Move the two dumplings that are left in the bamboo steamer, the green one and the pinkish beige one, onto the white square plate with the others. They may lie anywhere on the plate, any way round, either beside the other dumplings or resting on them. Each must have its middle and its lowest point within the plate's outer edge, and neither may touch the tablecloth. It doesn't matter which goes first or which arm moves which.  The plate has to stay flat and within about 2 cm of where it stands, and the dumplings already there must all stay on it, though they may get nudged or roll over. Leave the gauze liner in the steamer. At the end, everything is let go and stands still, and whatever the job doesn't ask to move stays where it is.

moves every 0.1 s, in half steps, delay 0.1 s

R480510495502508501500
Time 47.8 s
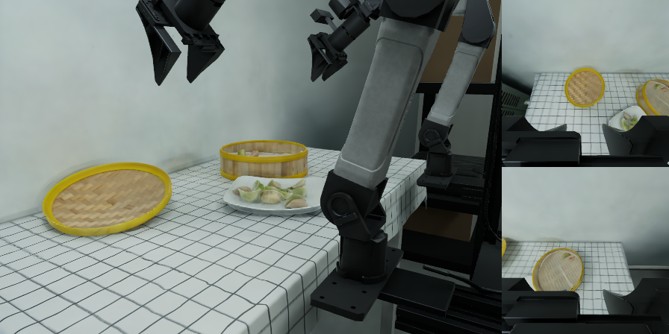C514 R544512552436564542556501583074 L464508423438566543556498583072

R459520490503518502500
R431538483506530506493
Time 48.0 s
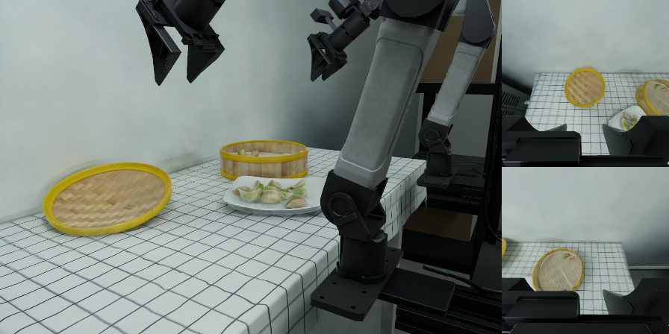C514 R543512551435563543556501583074 L464508423438566543556498583072

R417560484505542503493
R411582490505554503487
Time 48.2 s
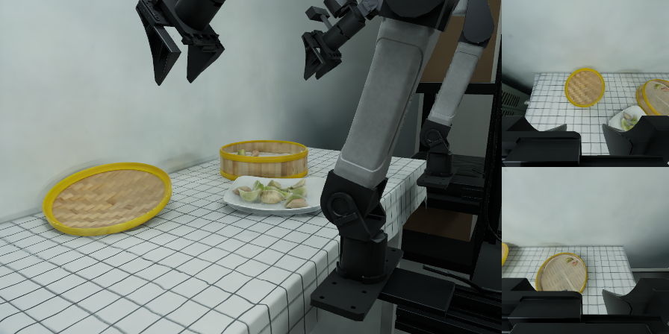C514 R537512548435560547559501581067 L464508423438566543556498583072

R410584496507562504500
R412580500509566508485
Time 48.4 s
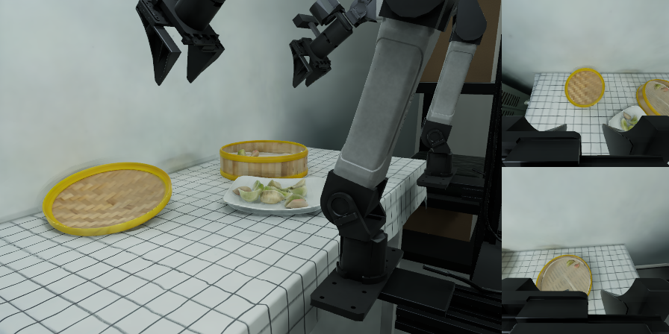C514 R529518545440560553566500576058 L464508423438566543556498583072

R414574501511568509500
R414566501514568512486
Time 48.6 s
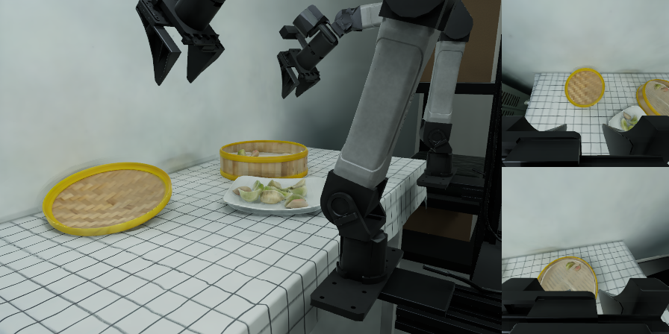C514 R521525543448560561575498567050 L464508423438566543556498583072

R412556500516566516500
R419560497516564516494
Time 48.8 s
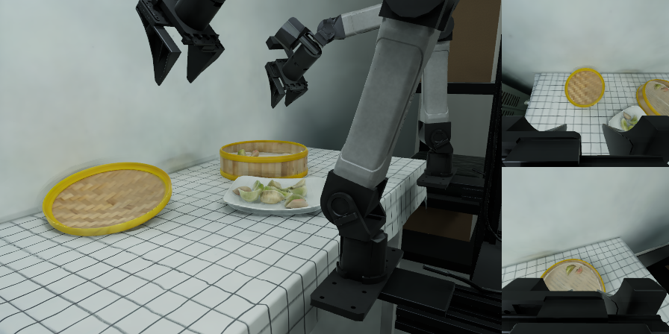C514 R513531542456557569583497555043 L464508423438566543556498583072

R426568496515564513505
R441574494514560508500
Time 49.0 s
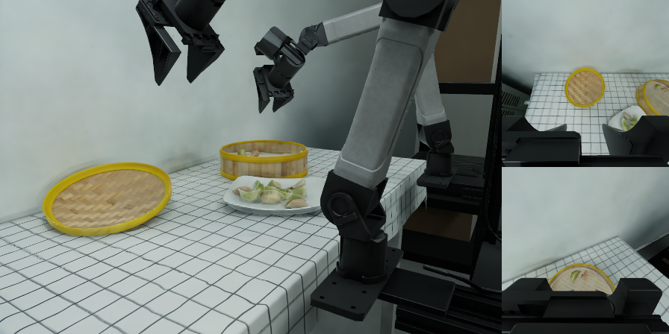C514 R504535541463553576590501543043 L464508423438566543556498583072

R456578493514556504500
R473572494512544500500
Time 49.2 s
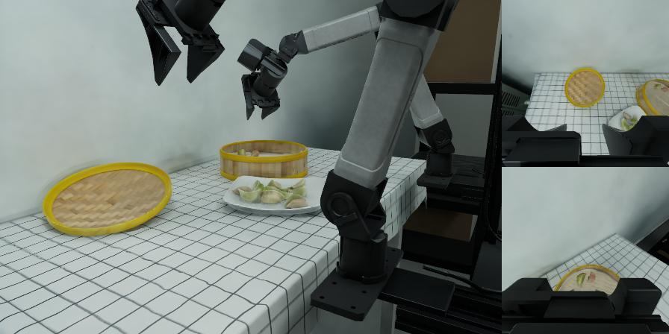C514 R496539540471550582595504531043 L464508423438566543556498583072

R482568494511536497500
R495558497509524492500
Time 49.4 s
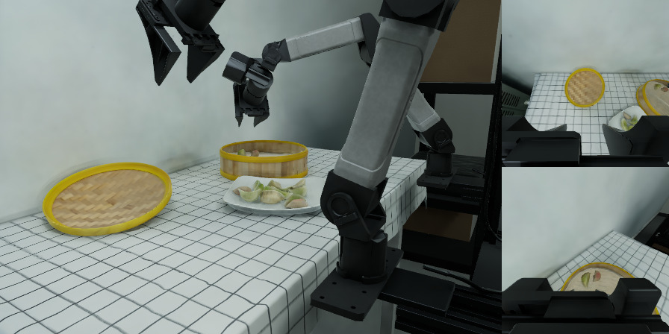C514 R491544539479548585598506521043 L464508423438566543556498583072

R497552498508516491500
R505546496507508488500
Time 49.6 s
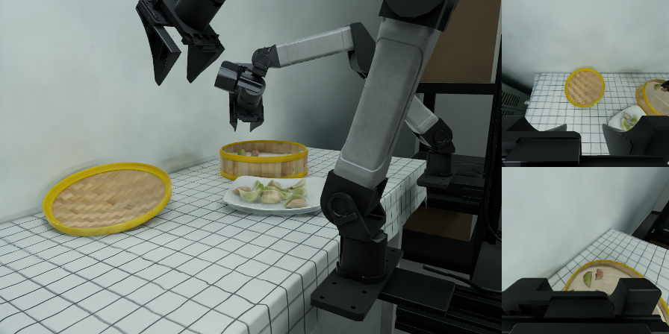C514 R489547538483547587599507516043 L464508423438566543556498583072

R506540497507506488500
R507534495506504490500
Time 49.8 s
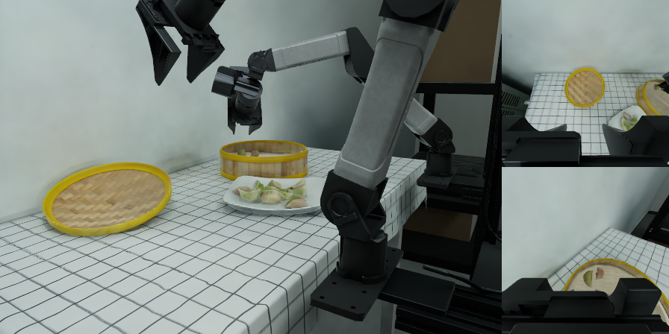C514 R488549538485547587599506514043 L464508423438566543556498583072

R508528498506502490500
R511526497506502490500
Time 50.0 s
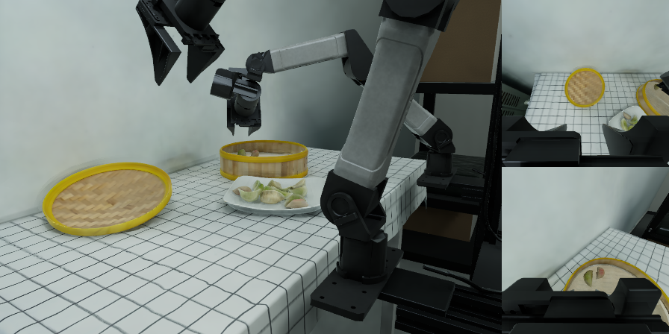C514 R488550538485546587599506513043 L464508423438566543556498583072

R510526499504502489500
R510526499504502489500
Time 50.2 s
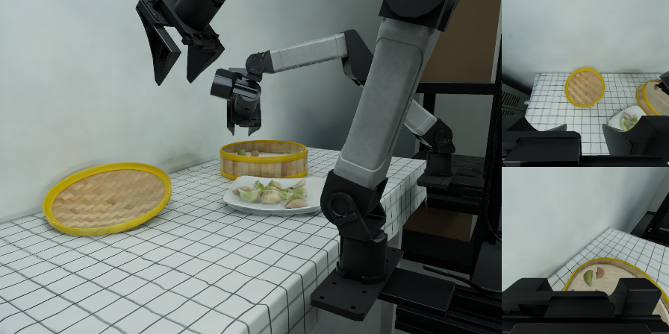C514 R488549538486546588599506513043 L464508423438566543556498583072

R510526499503500490500
R511526497503500490500
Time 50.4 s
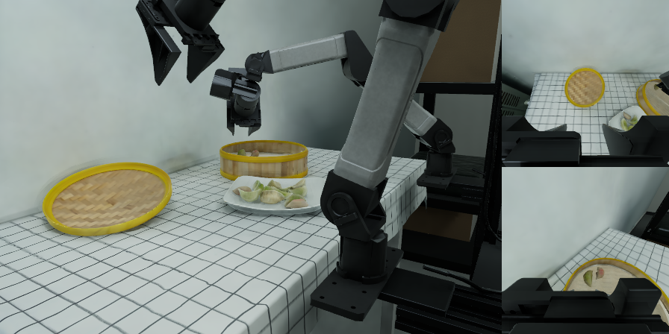C514 R488550538486546588599506513043 L464508423438566543556498583072

R510520499502500492500
R505512499
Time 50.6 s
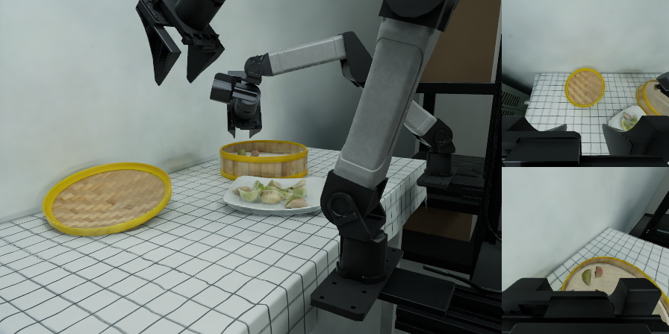C514 R489551538487545588599503513043 L464508423438566543556498583072

R504508500
R503504502
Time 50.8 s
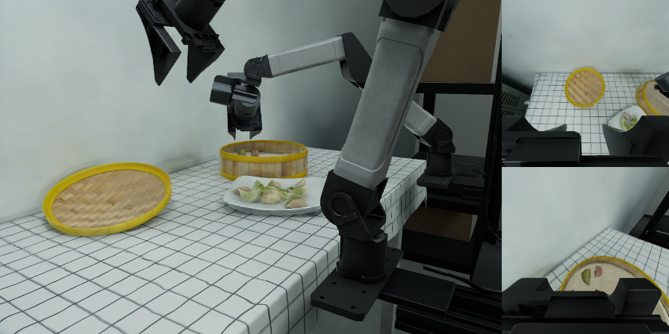C514 R489552538488545588599502513043 L464508423438566543556498583072

hold
hold
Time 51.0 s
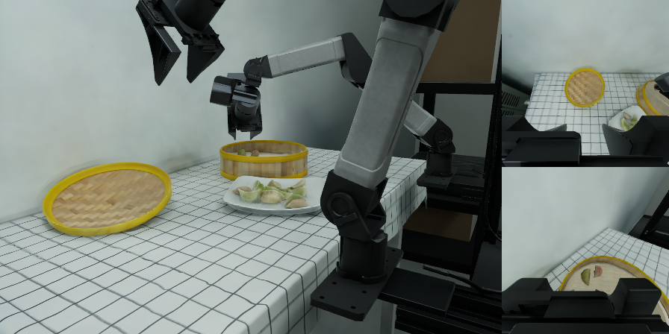C514 R489553538488545588599502513043 L464508423438566543556498583072

hold
hold
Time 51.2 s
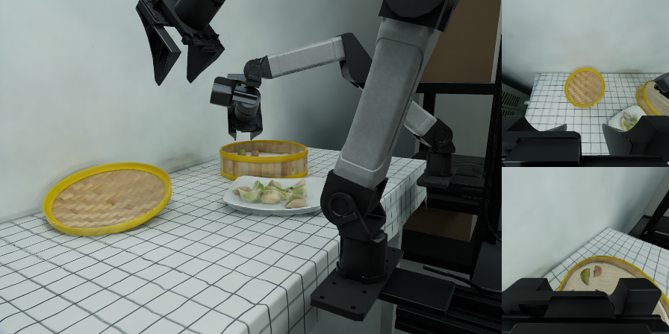C514 R489553538488545588599501513043 L464508423438566543556498583072

hold
R495504520497500505500
R493510540495500509500
R491514552492500514500
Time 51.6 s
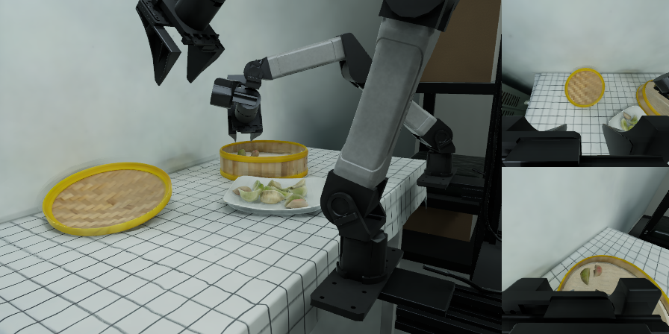C514 R490555538488545588599500513043 L464508423438566543556498583072

R483498562489500519500
R472480556489498526500
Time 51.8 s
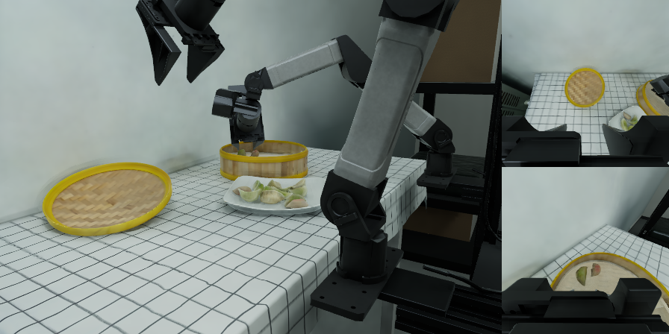C514 R492562542491546588599497512043 L464508423438566543556498583072

R463470543490496529500
R464474530492494526500
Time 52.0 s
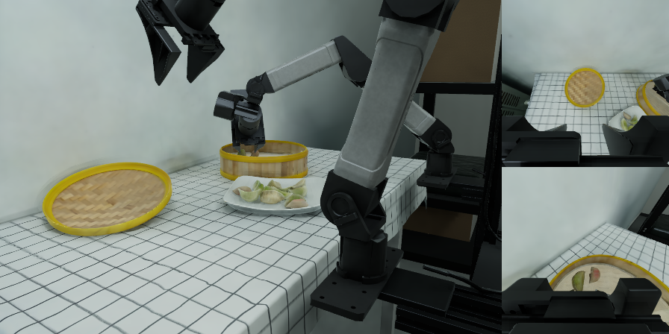C514 R492564548492548588600500510043 L464508423438566543556498583072

R466482522492494521500
R470488515494494518500
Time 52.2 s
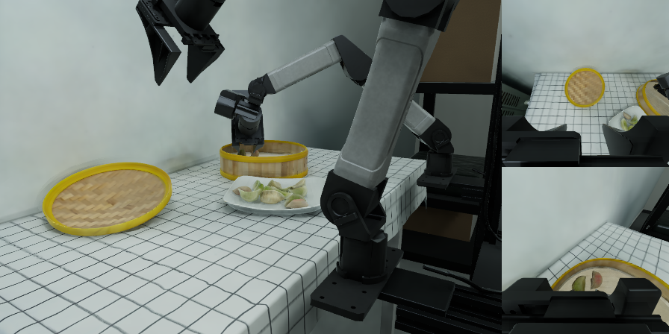C514 R491565551490548587599503510043 L464508423438566543556498583072

R474492513495494516500
R477494512496494514500
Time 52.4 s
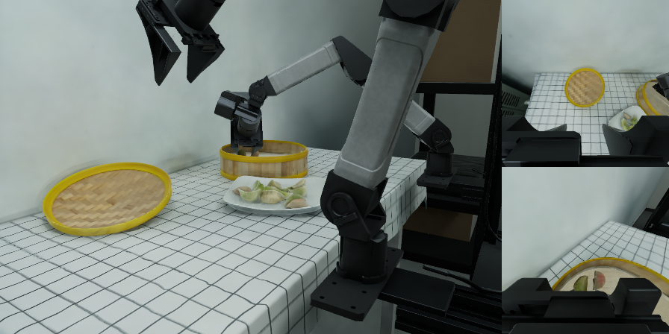C514 R490567551488548587599505511043 L464508423438566543556498583072

R482498515496496511500
R481494512497496510500
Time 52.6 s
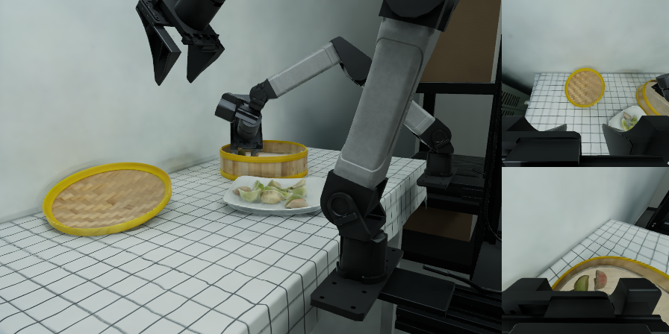C514 R489569552487548587599506511043 L464508423438566543556498583072

R482494511497496510500
R484498507496496507500
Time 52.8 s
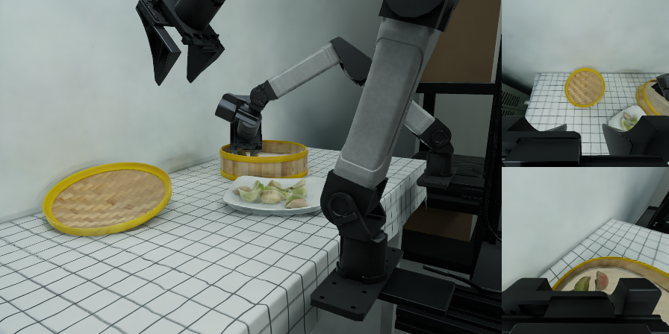C514 R489569552486548587599508511043 L464508423438566543556498583072

R487500506495496504500
R487498506495496504500
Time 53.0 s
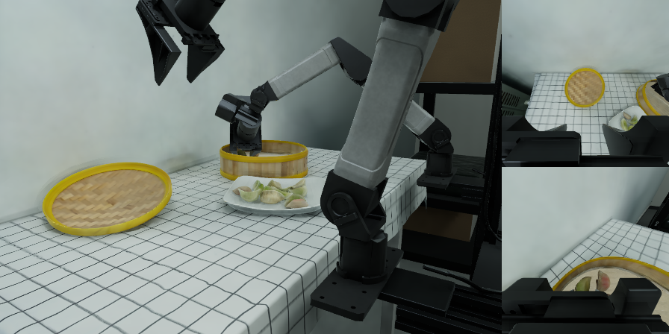C514 R488569553486548587599508512043 L464508423438566543556498583072

R490498506495498504500
R490498506495498504500
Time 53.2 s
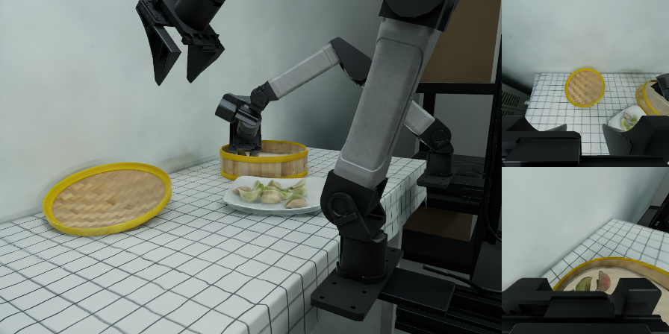C514 R488569553486548587599508512043 L464508423438566543556498583072

R491498504495498504500
R491498504495498504500
R491498504495498504500
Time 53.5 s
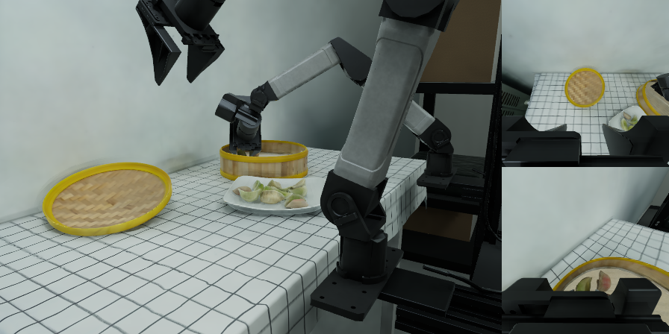C514 R488569553485548586599509512043 L464508423438566543556498583072

R491498504
R491496504
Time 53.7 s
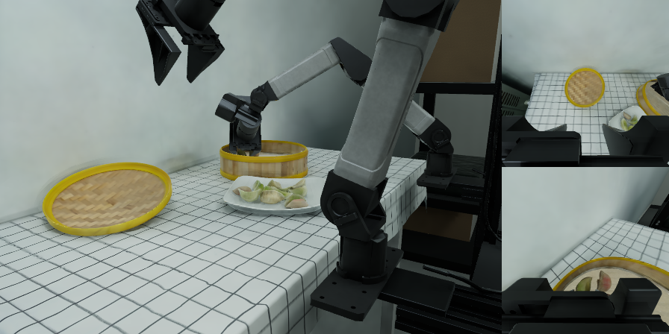C514 R488569553485548586599509512043 L464508423438566543556498583072

R493496505
R492496502
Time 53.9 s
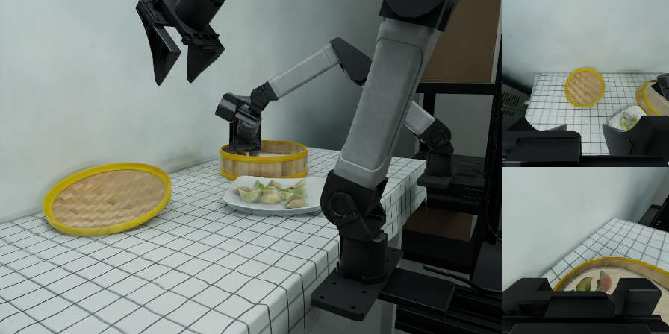C514 R488569553485549586599508512043 L464508423438566543556498583072

R494496503
R495496501
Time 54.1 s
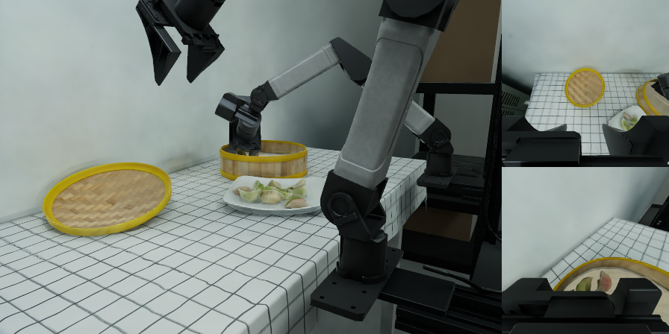C514 R488569553485549586599509513043 L464508423438566543556498583072

R496496500
R497496498
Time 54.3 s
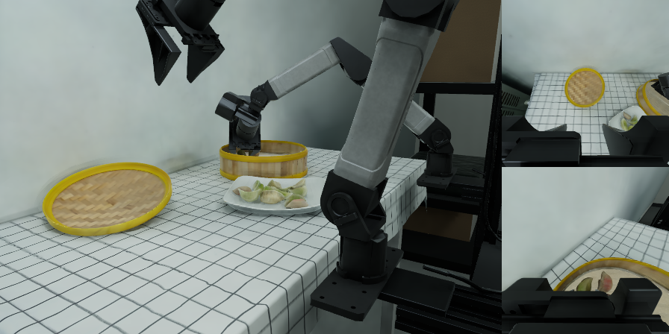C514 R487569554484550585599509512043 L464508423438566543556498583072

R498496496
R498496496
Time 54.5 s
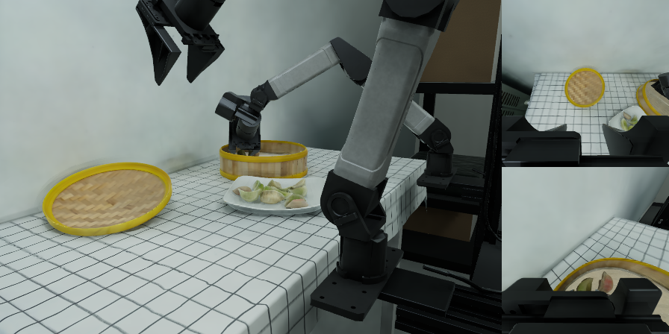C514 R487569554484550585599510512043 L464508423438566543556498583072

R499498497
R499496497
R499496497
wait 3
R499498497502500501466
R498498499502500501466
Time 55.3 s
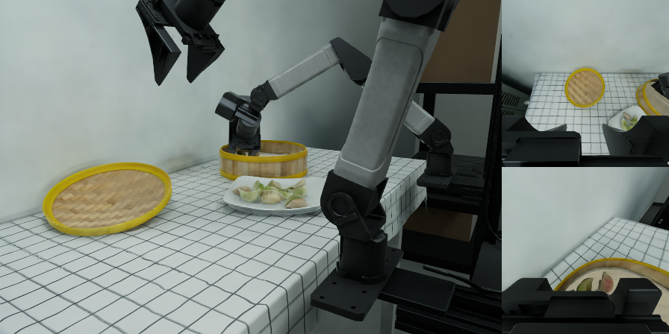C514 R487569554484550585599510512036 L464508423438566543556498583072

R500498500500500500479
R503500502501500498486
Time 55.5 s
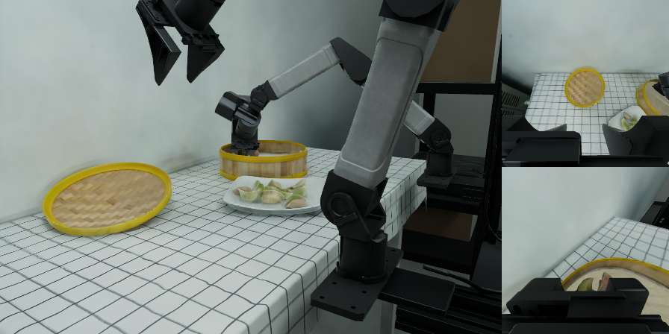C514 R487569554484550585599511512024 L464508423438566543556498583072

R506500501502500497486
R504500500502500497486
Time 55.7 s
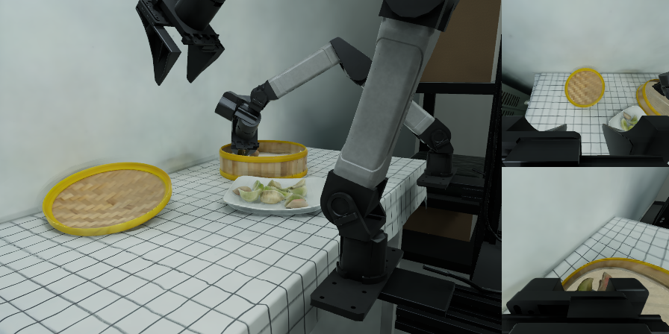C514 R487569554484550585599511512024 L464508423438566543556498583072

R506500501
R505500503
R505500503
R506500501
R504498500
R504500500
R506500501
R505500503
R505500503
R503498502
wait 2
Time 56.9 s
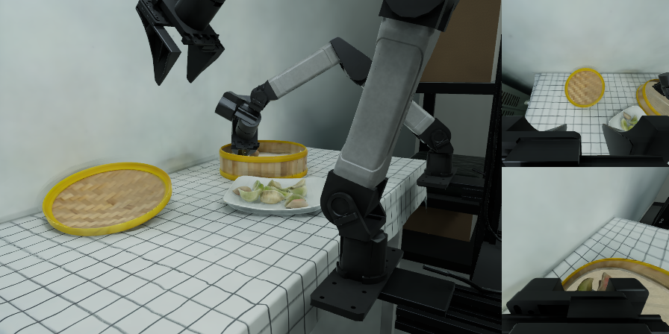C514 R487569554484549586599511512024 L464508423438566543556498583072

hold
R504482493501500503490
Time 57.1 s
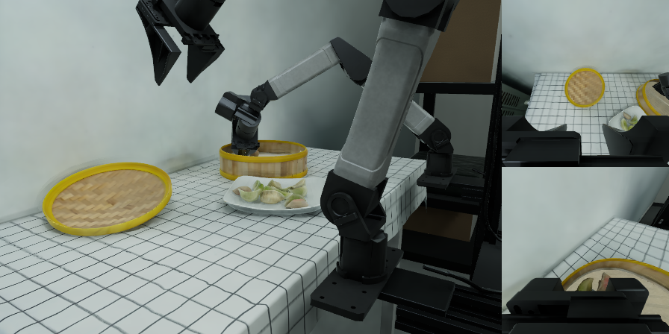C514 R487569554484549586599510512024 L464508423438566543556498583072

R505462487502500508490
R510428475504500514490
R507396465506500522490
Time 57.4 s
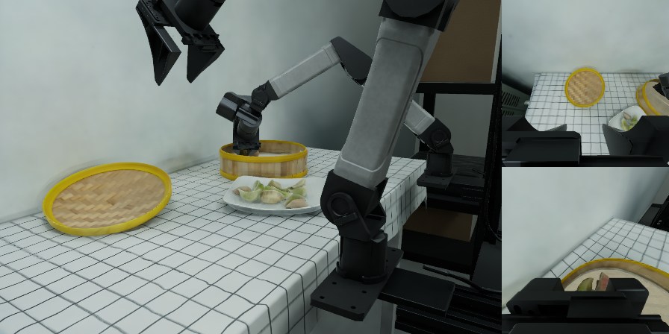C514 R489569554485549586599509512024 L464508423438566543556498583072

R500374433505498524490
R498370407504498521490
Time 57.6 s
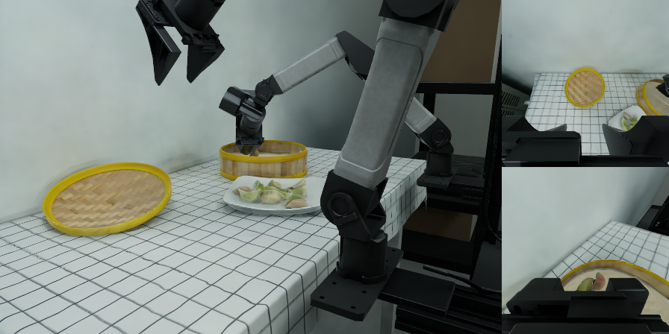C514 R490562551483547586599511513024 L464508423438566543556498583072

R501404378499486509490
R504436361497474498490
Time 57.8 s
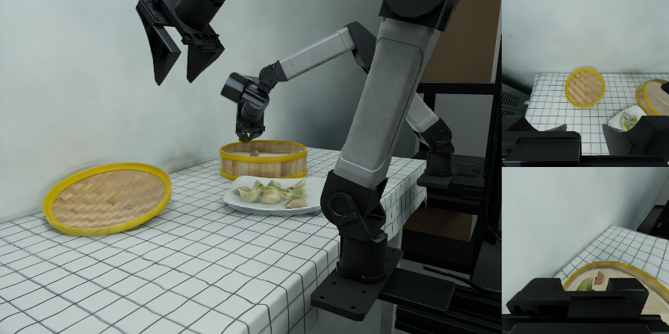C514 R490553544479545587598515516024 L464508423438566543556498583072

R510466355494464490490
R512480355494460487490
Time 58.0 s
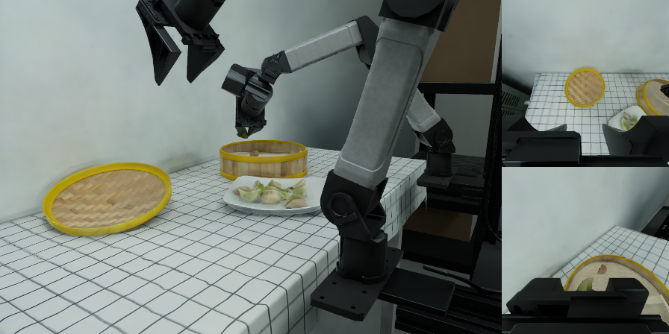C514 R489549532473545585596514523024 L464508423438566543556498583072

R511492354492458486490
R506496349490456485490
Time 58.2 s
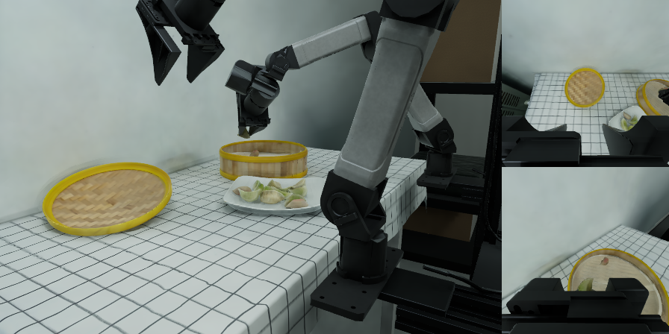C514 R490547521466546582594511533024 L464508423438566543556498583072

R503496347488454484490
R504494345488452484490
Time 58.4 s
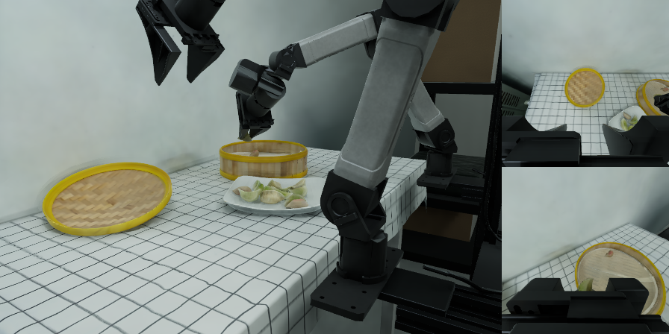C514 R491548509459549577590507543024 L464508423438566543556498583072

R504490345487452486490
R499484342485452487490
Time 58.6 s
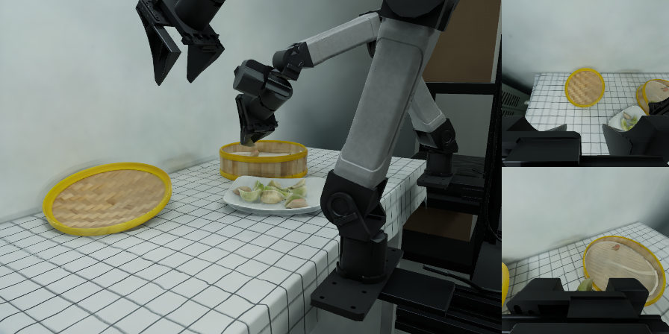C514 R492549497453552572584502554024 L464508423438566543556498583072

R496488343484452491490
R495502345484454491490
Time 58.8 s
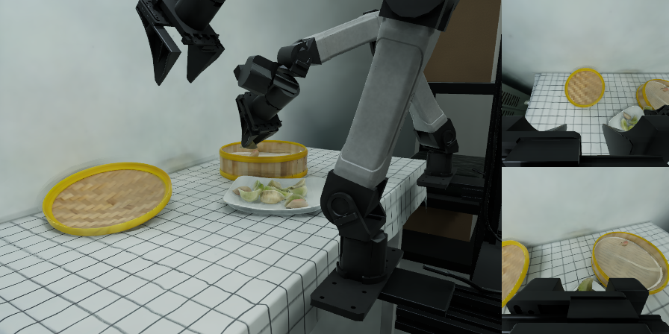C514 R492547485446555564577501563024 L464508423438566543556498583072

R500542364488456489490
R496566380490458490490
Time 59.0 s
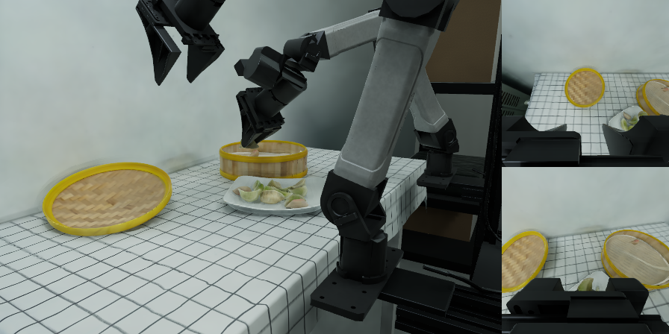C514 R493546474440557557569501572024 L464508423438566543556498583072

R491592407492468491490
R491608428492476491490
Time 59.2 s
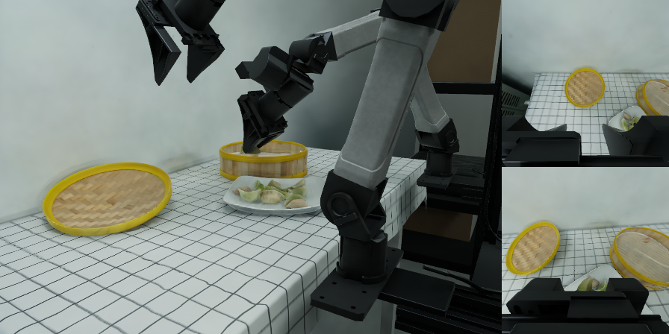C514 R493549466436559550562501578024 L464508423438566543556498583072

R490610446492484493490
R491600456493490496490
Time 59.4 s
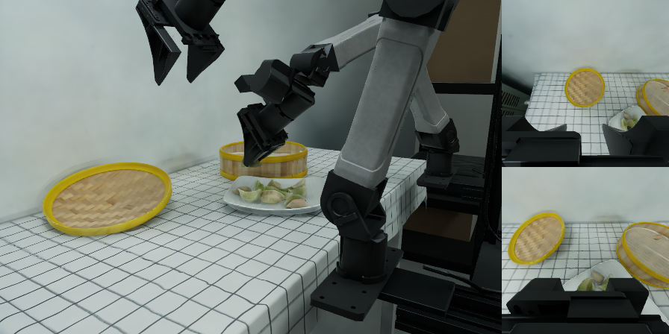C514 R494556462436560547558499581024 L464508423438566543556498583072

R490580462493492500490
R488568465492494502490
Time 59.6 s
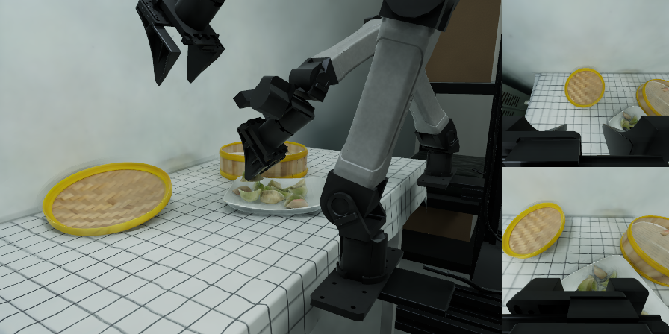C514 R494563461436561546557498582024 L464508423438566543556498583072

R489554468492494502490
R490548473492496502490
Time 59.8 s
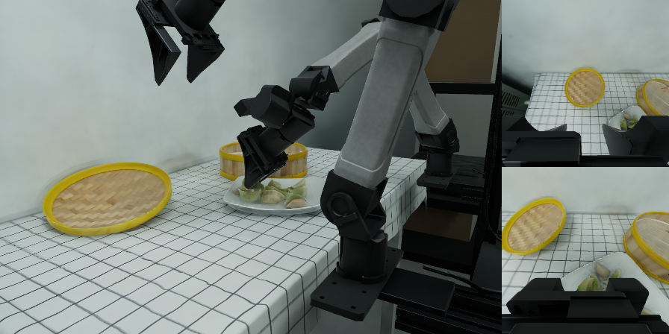C514 R494566460435561546557499582024 L464508423438566543556498583072

R493538475493496500490
R495532476494496499490
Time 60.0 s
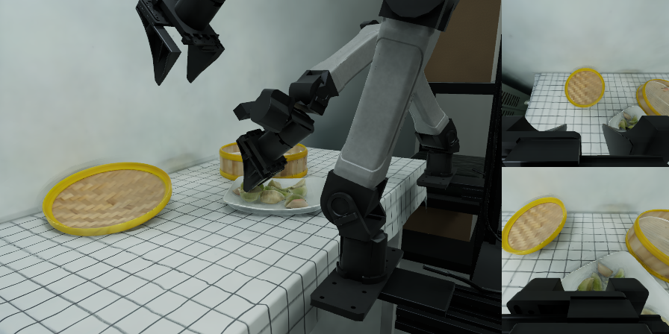C514 R493568460435561545557500582024 L464508423438566543556498583072

R496530479494496499490
R496528479494496499490
